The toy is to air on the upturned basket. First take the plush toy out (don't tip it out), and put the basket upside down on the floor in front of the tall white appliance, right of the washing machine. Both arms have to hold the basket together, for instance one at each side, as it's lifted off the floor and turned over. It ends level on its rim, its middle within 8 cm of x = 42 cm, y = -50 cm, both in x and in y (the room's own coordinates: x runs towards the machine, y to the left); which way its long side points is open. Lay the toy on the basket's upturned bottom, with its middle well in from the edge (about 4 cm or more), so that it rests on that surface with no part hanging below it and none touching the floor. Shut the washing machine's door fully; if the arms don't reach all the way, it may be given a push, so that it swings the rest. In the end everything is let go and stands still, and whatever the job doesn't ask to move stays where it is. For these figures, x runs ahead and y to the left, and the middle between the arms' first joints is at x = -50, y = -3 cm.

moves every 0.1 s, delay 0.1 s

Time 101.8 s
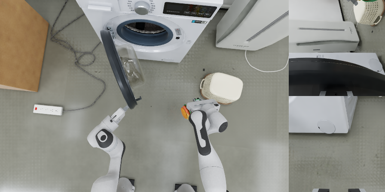C583 R582794283466572560594523525018e576712150 L474755269570517570488599488000e453697129

R473474496517475502490 L539504518497504503500
R473472497518476502490 L539505520497504503500
R474470497520478502490 L539505521497504503500
R475468497521479502490 L539506522497504503500
R476466497522481501490 L539505523498503503500
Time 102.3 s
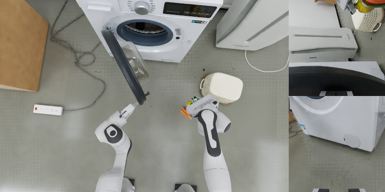C583 R575788284448557563583516554018e580711149 L488755274574520564485598487000e455698134

R476465497523482501490 L538505524498503503500
R477463497524484500490 L538505525499501502500
R478461497525485500490 L538505525
R480460497526486499490e509492488 L538505527
R481459496527487499490e509492488 L538505527499500501500
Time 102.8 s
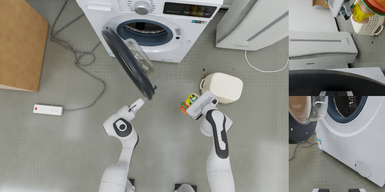C583 R570778286435538566570496571018e582711147 L500755281576522562482597487000e456701143

R483457496527489499490 L537505529
R485457495528490499490 L537505529
R486456495528491498490 L536505530
R485456495528493498490 L536505531
R486455494528494498490 L536505532
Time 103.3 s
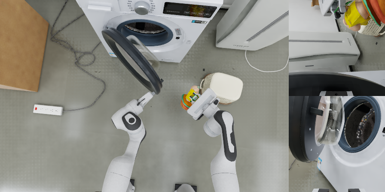C583 R568765287428516568562470572018e585710146 L512755290576522561482597486000e459706152

R487454494528495498490 L535505533
R489454493529497497490 L535505534
R491454492529498497490 L535505535499500500500
R492454491529499497490 L534505536
R493454490528500497490 L533505536
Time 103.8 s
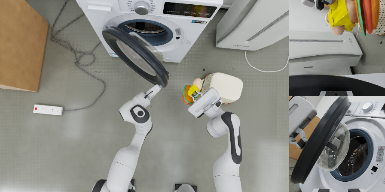C583 R568751288427493568559444558018e586709145 L522756300577523560482597486000e462714162

R494453490528502497490 L532505537
R495453489528503497490 L532504538
R496453488528504496490 L531504539
R497454487528505496490 L531504540
R495465488520503497490 L531504543501499501500
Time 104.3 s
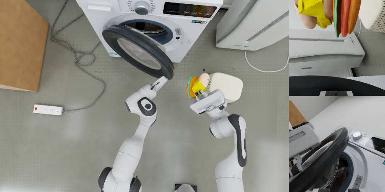C583 R570736287430472566559425531018e587708143 L530756312577524559482597485000e467726173

R492477489512501499490 L532504547
R490486491505499500490 L533504550
R489490491503499500490 L528503540
R489491492 L516494517503499498500
R489491492 L504485494503500498500
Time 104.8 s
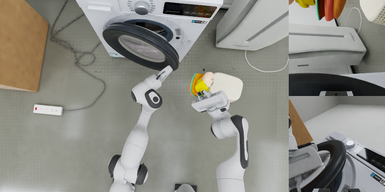C583 R570732286431467564558422523018e587708143 L537757326576525560481597484000e473740181

R490492492 L493474476
R494495493 L493473475
R489499494 L485473469501499500500
R484502496 L480476466500497501500
R478503498 L475477463499496501500
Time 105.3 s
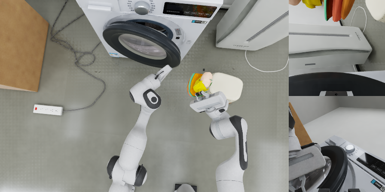C583 R566729285430466563558422522018e586707141 L532748323576522561483598486000e471735179

R474503500 L470477463499495502500
R472503502 L467477463499495502500
R472503502 L464477464499495502500
R480503502 L474486469499496501500
R480503502 L475486470499496501500
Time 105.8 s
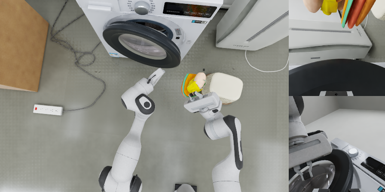C583 R557730284430465562558422522018e584706141 L519737316572524565482597484000e465722170

R480503502 L474486471499495501500
R477503503 L470482470499495501500
R481503503 L477486474500495500500
R480503503 L474484473499495500500
R479502503 L472483472499495500500
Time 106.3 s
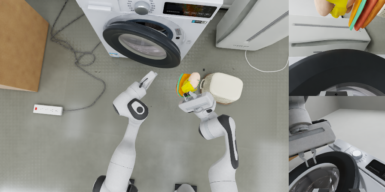C583 R550730284430465562558422522018e583706141 L509731310569525568481597484000e461714162

R477502503 L468480471499494499500
R481502503 L474484474498495499500
R480502504 L473483472498495499500
R479501505 L472482471498495499500
R477501506 L468480470498495499500
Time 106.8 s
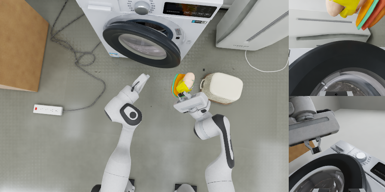C583 R542730284430465562559422522018e581706141 L498723306565525572482597483000e458708155

R481501506 L475485474498496499500
R482500508 L474484473498496499500
R484500511 L472484472498496500500
R484500513 L468481471498496500500
R487500513 L476486474498497500500
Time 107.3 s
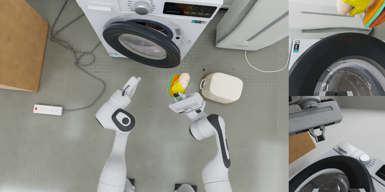C583 R536730284430466563558422522018e579706141 L486715301560524576484597482000e456704148

R488501517 L474484473497497500500
R489503520 L473484472497497501500
R489504524 L469481471497496501500
R491505523e491513519 L476486474498497501500
R492505529e491517525 L486493478
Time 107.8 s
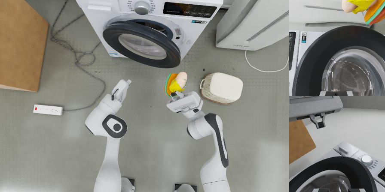C583 R532729285430466563558422522018e578707143 L474707296556525579484597480000e455701142

R494506534 L497501483
R499505542 L503505487
R503505548 L504506489
R508506553 L503503490
R509507555 L503500492
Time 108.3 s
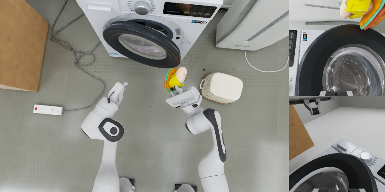C583 R533728294432465564559422520018e577712150 L473707293555527579484596479000e454699138

R508508555 L502498494
R507508555498498498490 L501498497
R505507554498498498490
R502507551499498498490 L499500502
R499507543499498497490 L499501503
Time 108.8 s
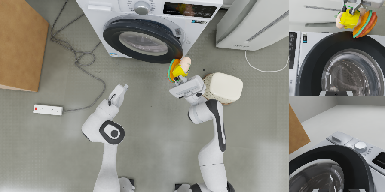C583 R539728309432464564561423521018e577723161 L474706290555527579484596478000e455699136

R496508538499498497490 L499501503
R495508533499498497490 L500500503
R494507528499498497490 L500500503
R494507525499498497490 L501500503
R493508519498498496490 L500500503
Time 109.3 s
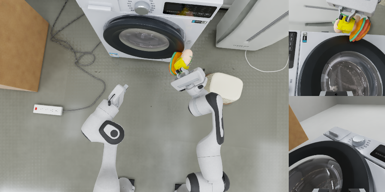C583 R541729318432463564561423521018e577733169 L474707291555527579484596478000e455699136

R492508517498499496490 L500500503
R491508517498499496490 L500500503
R491507517498499497490 L500500503
R491508517498498497490 L500500503
R491509515499498496490 L500500503
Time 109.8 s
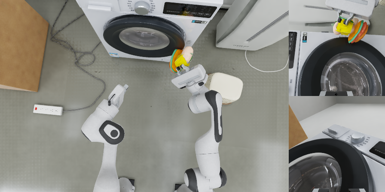C583 R541728322432464564561424521018e576739172 L474707291555527579484596478000e455699136

R490509512499498496490 L500500503
R489509509499498496490 L500499503
R489509507498499496490 L500498502
R489509506498499496490 L500498502
R489509506498499496490
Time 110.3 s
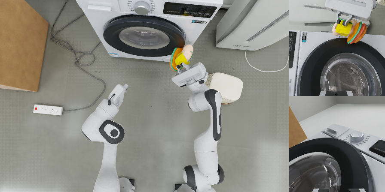C583 R541729323432464564560423522018e575744174 L474707291555527579484596478000e455699136

R490506505499499497490
R494501504
R498495502
R502490501
R503488500
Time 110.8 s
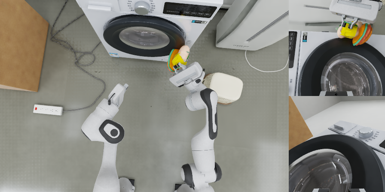C583 R538734325430468564558423525018e573747175 L474707291555527579484596478000e455699137

R503487500
R503488499
R503489499
R502492499
R502494500
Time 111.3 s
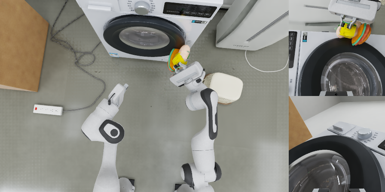C583 R538732325430467564558422524018e573748176 L474707291555527579484596478000e455699137

R502495500
R502496500
R502497500
R502497500
R502498500
